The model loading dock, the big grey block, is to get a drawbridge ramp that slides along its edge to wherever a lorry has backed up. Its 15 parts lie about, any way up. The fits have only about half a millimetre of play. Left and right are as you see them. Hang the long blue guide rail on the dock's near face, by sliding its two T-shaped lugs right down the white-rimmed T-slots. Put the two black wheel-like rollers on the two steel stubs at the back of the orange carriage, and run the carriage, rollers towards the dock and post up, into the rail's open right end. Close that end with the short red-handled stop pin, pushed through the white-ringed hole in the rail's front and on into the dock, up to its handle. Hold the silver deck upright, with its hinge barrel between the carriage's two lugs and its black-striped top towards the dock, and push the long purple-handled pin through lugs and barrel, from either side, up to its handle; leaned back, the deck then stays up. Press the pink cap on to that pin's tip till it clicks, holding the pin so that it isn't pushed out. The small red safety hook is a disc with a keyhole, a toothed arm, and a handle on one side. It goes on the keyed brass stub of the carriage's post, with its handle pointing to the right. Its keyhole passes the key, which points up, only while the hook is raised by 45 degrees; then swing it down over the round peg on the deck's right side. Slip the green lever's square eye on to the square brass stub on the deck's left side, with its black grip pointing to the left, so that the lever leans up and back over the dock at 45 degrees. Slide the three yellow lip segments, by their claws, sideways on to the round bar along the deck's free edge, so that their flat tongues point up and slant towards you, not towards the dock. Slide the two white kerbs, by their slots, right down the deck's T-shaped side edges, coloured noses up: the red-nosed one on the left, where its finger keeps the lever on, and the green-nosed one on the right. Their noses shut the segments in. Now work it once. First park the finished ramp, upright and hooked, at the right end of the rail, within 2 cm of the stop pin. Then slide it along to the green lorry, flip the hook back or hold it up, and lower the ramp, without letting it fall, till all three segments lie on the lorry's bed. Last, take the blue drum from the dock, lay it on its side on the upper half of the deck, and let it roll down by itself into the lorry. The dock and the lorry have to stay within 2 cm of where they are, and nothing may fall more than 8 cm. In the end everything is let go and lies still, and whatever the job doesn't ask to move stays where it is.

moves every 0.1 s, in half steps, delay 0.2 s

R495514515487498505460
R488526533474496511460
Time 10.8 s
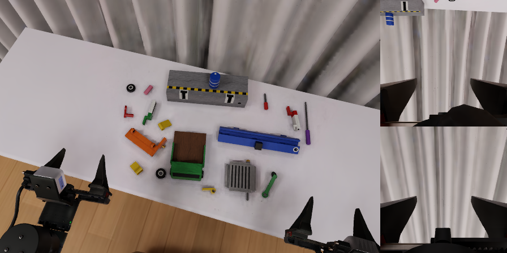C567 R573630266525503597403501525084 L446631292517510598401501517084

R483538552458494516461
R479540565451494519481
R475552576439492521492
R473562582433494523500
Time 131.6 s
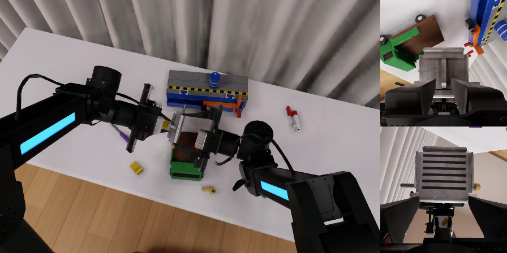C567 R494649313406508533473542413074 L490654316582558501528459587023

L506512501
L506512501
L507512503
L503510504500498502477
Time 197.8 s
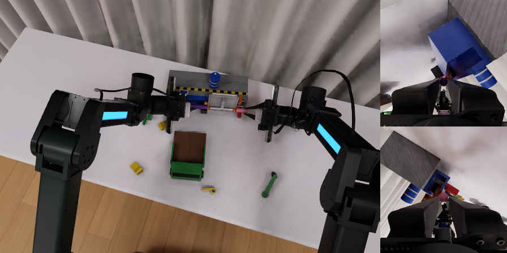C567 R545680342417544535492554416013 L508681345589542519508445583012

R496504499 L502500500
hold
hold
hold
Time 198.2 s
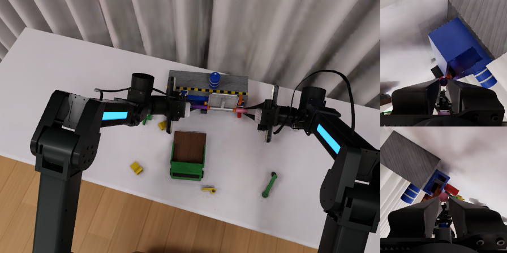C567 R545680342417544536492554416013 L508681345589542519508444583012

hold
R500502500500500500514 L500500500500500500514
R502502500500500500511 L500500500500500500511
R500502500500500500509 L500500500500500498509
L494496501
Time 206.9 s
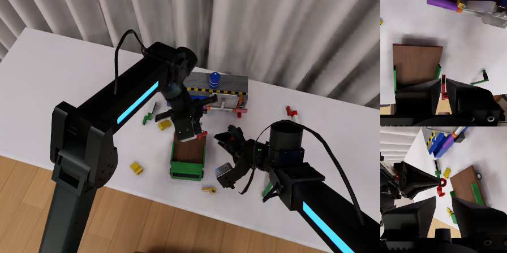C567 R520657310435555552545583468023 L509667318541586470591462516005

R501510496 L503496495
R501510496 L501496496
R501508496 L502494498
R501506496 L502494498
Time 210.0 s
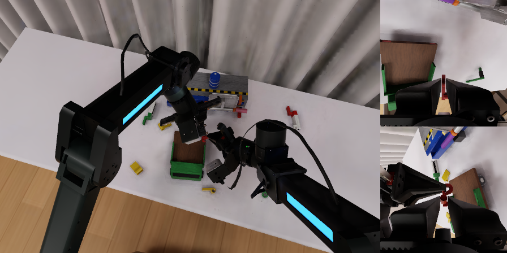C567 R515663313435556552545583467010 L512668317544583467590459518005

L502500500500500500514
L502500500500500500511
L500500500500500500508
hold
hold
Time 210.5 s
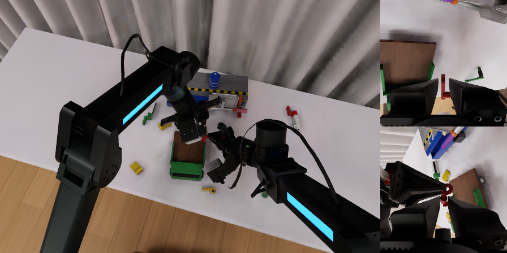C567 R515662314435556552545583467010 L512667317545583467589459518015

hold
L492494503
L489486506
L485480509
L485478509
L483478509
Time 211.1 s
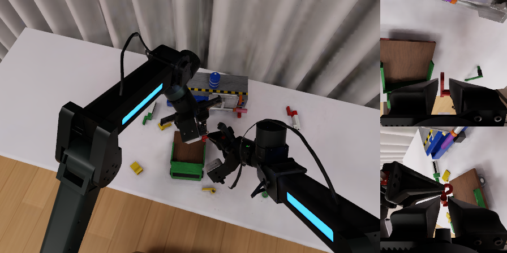C567 R515662314435556552545583467010 L512666317545583467589459518015

L483478509
L487488506
L492498501
L496506499
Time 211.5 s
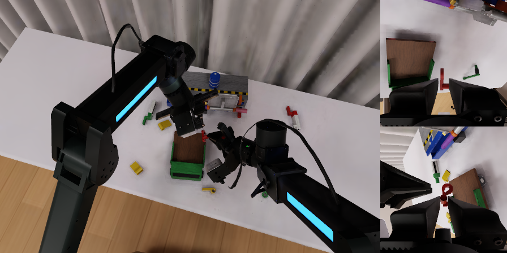C567 R515662314435556552545583467010 L510661319546583468589459519015

L496506501
L498506500
L496506501
hold
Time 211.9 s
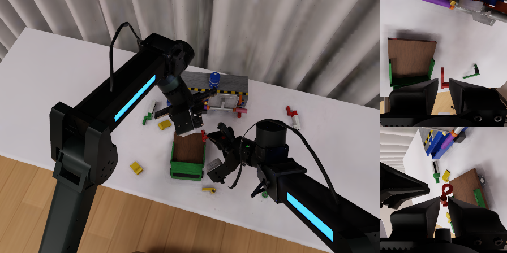C567 R515662314435556552545583467010 L509661319545583467589459519015

hold
hold
hold
R521502502498502500491 L492488503
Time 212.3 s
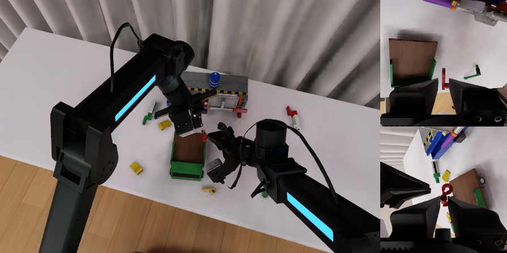C567 R515662314435556552545583467010 L509661319545583467589459519015

R540504505496504503491 L485476507500498502500
R569506508493506505491 L464476501505484505500
R581506509491504508491 L446482494507470507500
R596510515488506510491 L428476497516454507500
R601512520486508513491 L418476499522442508500
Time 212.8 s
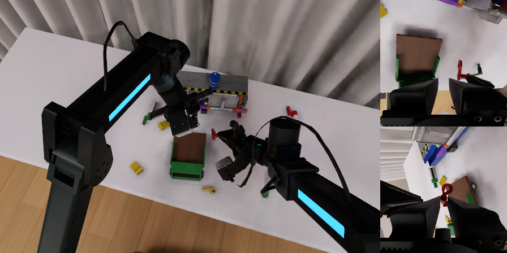C567 R524663315436556554542583464010 L504659318544584469590462523015

R601516528483512517491 L408476497524432508500
R596516537479514520491 L404474499525426505500
R590518546476516525491 L402472500525424502500
R585520553475518527491 L402472500524424500500
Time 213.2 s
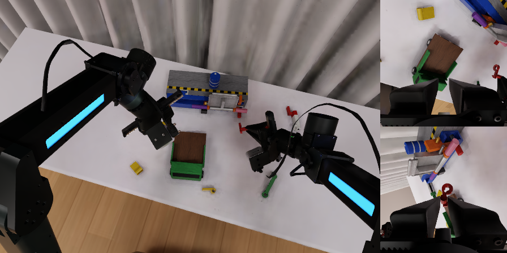C567 R544665322437555555532583454010 L487656314544590494579464549015

R561524566472522534491 L404472497524424498500
R540524576470524536491 L404472495524426496500
R494520568476520533491 L404470497527426491500
R460514556478516526491 L404468495528426489500
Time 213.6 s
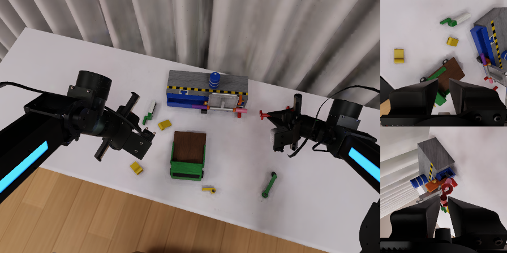C567 R560669335436552556512579440010 L467652311537590525550458576015

R443506533487508517491 L406468497528428487500
R446502518494506509491 L408468497530430486500
R472504505497504505491 L418470497528440487500
R494504503 L429470499528446487500
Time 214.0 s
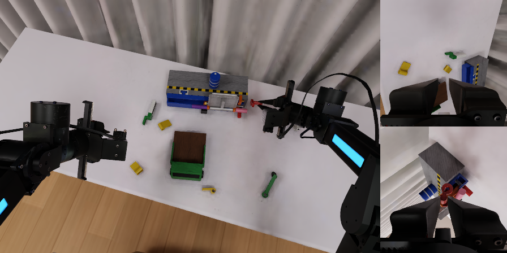C567 R553671344434550556497573432010 L449649307523583551512446583015

L443472502526458487500
L454474502522466488500
L475478507517480493500
L492482510511492496500
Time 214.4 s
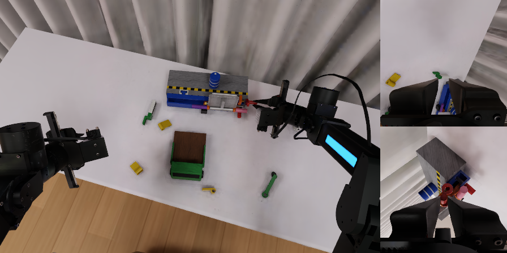C567 R551671344434549556495572431010 L436647305510575565483436575015

L498484511510498498500
L500484510508498499500
L502484510508500499500
L501486508508500499500
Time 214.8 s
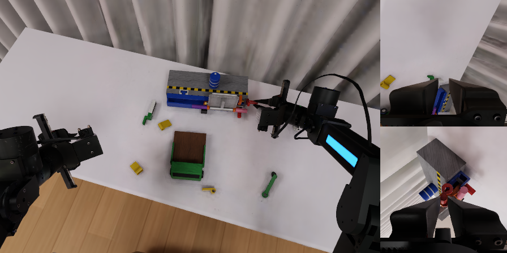C567 R551671344434549557495572431010 L434646305507573568477435572015

L501486508508500499500
L503492506
hold
hold
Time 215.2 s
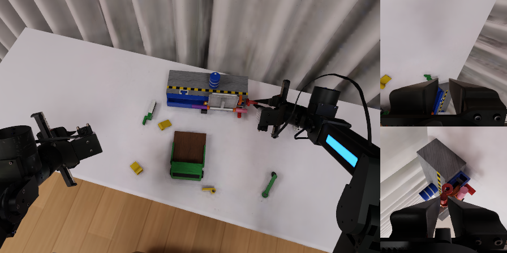C567 R551671344434549556495572431010 L434644306507571570477433570015

hold
R494498499
R488496500504500499491
R486496501
R490492502
R494490501
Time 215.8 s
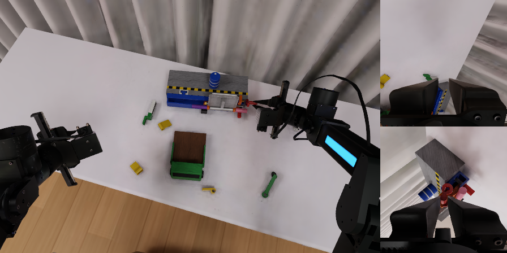C567 R551672344434549557494572431010 L434644306507570571476432570015

R498492500
R498492500
R496492501
R498494500
R498496500
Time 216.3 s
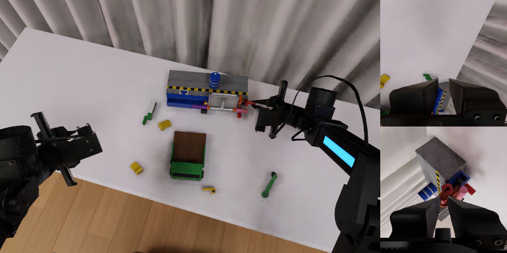C567 R550671344434549557495573431010 L434644306507570571476432570015

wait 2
R496498499
R494500499
R492500499
R494498501500498500491
R494500501
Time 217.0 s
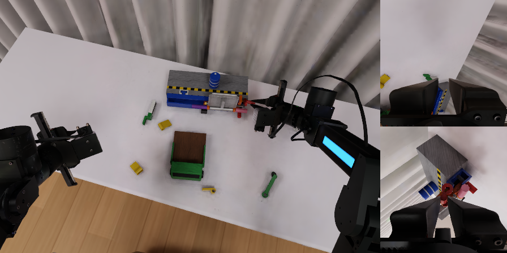C567 R549671344434549557495573432010 L434644306507570571476432570015

R492500501
R490500502
R490500502
R488502502
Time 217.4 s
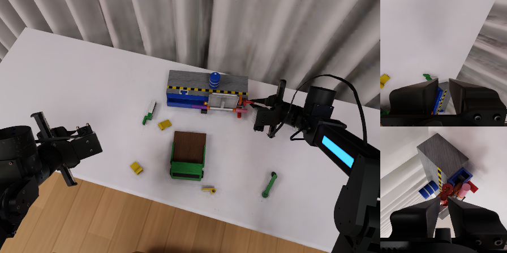C567 R548670345434549557495573432010 L434644306507570571476432570015

R488500502
R492500501
hold
hold
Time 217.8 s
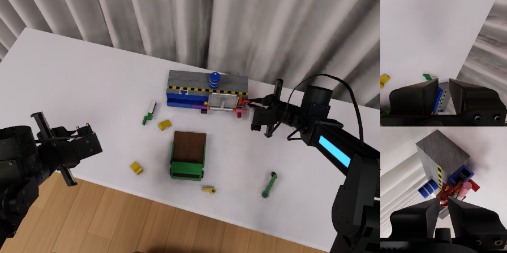C567 R547670345434549557495573432010 L434644306507570571476432570015

hold
R500502498512500498491
R501502496524500498491
R501502496532498496491
R501502496532498498491
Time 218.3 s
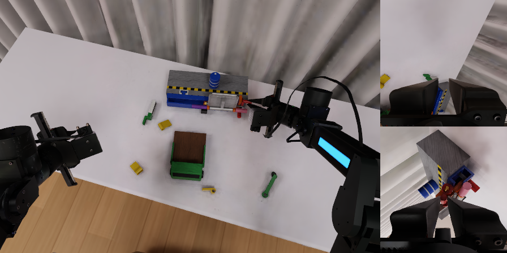C567 R547671345434547559496576435010 L434644306507570571476432570015

R499500496522498498514
R498500498510498500505
hold
R500504500
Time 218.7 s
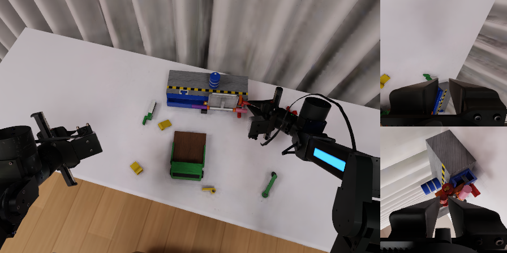C567 R546671344435538566498586448015 L434644306507570571476432570015

R502506500
R502506498
R502504498
R503506495
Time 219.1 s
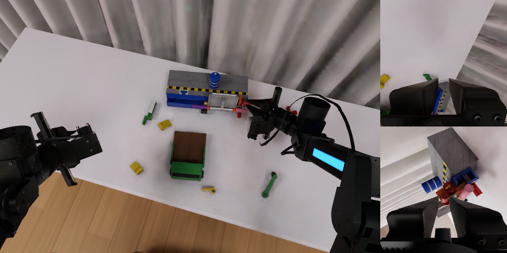C567 R546671344434537566498586449015 L434644306507570571476432570015

R502510491
R502514491
R501514494
R501512496
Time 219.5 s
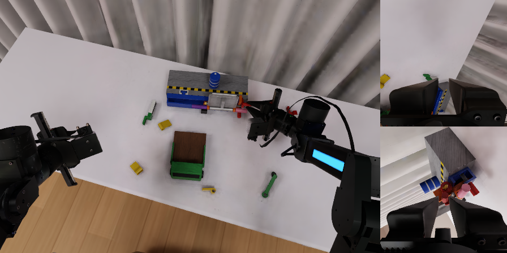C567 R546672343434537566498586449015 L434644306507570571476432570015

R501510496
R502506498
hold
hold
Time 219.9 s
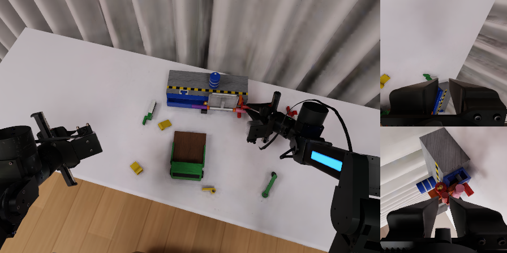C567 R546674342434537565498586449015 L434644306507570571476432570015

hold
R502500500500500500507
R502500500500500500507
R500502500500500500505
hold
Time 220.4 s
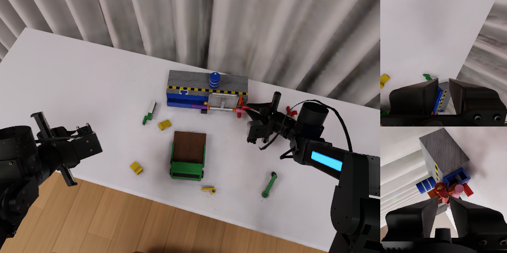C567 R546674342434537566497586449019 L434644306507570571476432570015

hold
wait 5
R510494488
R520488478
R520474468494500501506
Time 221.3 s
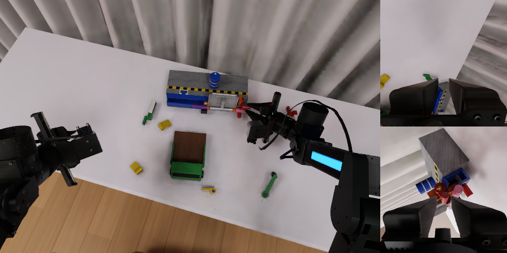C567 R546674342434537565497586448021 L434644306507570571476432570015

R513462463490502500506
R487456443473502499500
R470456426459506499500
R457468408444508494500
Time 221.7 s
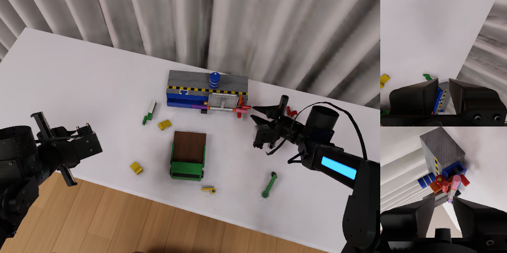C567 R549669335435541564496583444026 L434644306507570571476432570015

R448484394435510492500
R448506382430512484500
R447516378429512479500
R451526379434510472500
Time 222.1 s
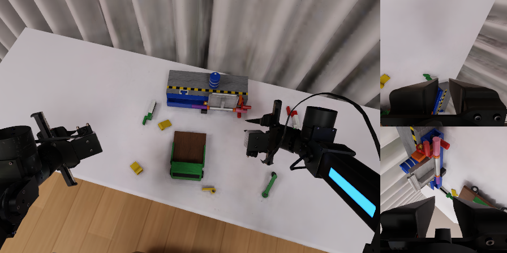C567 R540662319439562550497561421027 L434644306507570571476432570015

R453528379437508469500
R456542384443508466500
R459552390448506463500
R469558410461504465500
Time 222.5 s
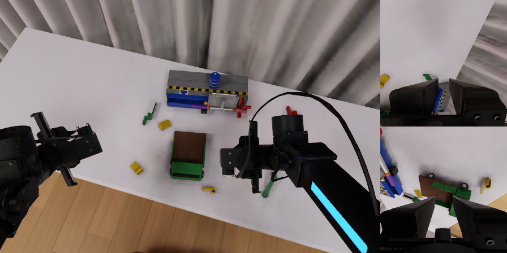C567 R529667297454586522501525403027 L434644306507570571476432570015

R478562427470504469500
R486558460482504481500
R488552482492502491500
R496530499
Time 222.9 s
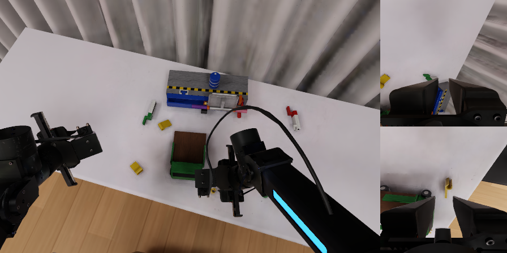C567 R522678281472596500503501400027 L434644306507570571476432570015

R498508502
hold
hold
hold
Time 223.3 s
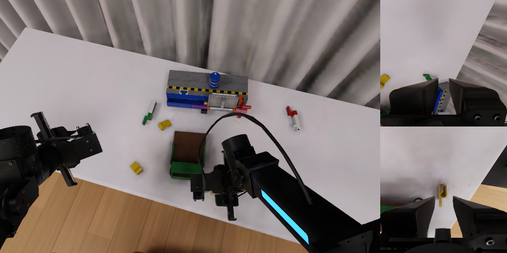C567 R521683280474597499502499400027 L434644306507570571476432570015

R500506500
R496514501
R496514501
R498514498
R498514500
R498514498
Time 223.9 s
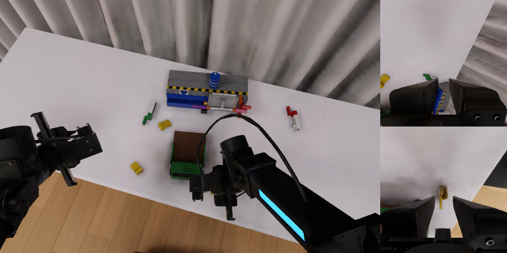C567 R521685280474597499502499400027 L434644306507570571476432570015

R498512498
R498510498
R498512498
R498512498
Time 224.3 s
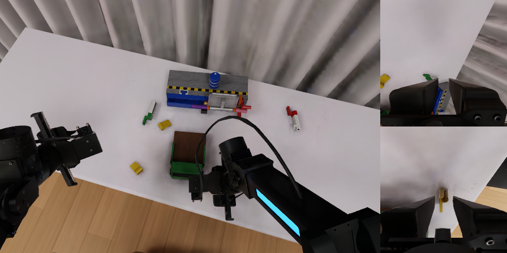C567 R520687280474597499502499400027 L434644306507570571476432570015

R498508498500500498473
R500502500500500498473
R500500500500500500486
R500500500500500500486
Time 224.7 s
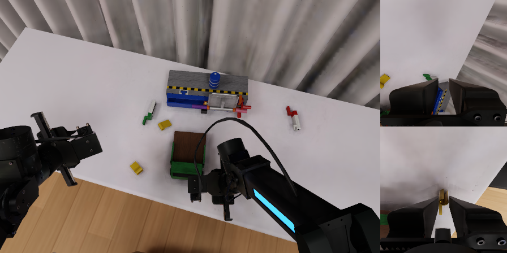C567 R520689280475597499502499400014 L434644306507570571476432570015

R500500500500500500486
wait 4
R500484500 L521504502495510497500
R502468500 L542508505491522494500
R521462504503504506490 L572512507486538488500
R540468505506508513490 L591516508481548485500
R569476512513518526490 L607520507478556480500
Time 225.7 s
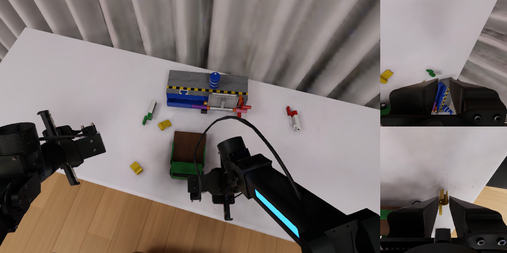C567 R520686281474597500501500400014 L439645307515573567480436574015

R583476519519522537490 L615520507478560478500
R585470539530526551490 L621522506477562474500
R572464550538528560490 L623520504477562474500
R550456562543524565490 L622520502476558472500
